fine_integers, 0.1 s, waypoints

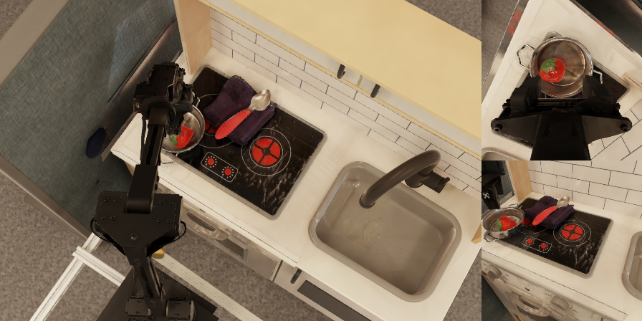R 282 175 93, 0 0 -100, 82 57 0, 49. Camera 6 -139 1136, 25 16 -96, 55 -84 0
28186,17482,9319,-14555,-27786,-14,4933

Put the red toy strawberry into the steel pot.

done
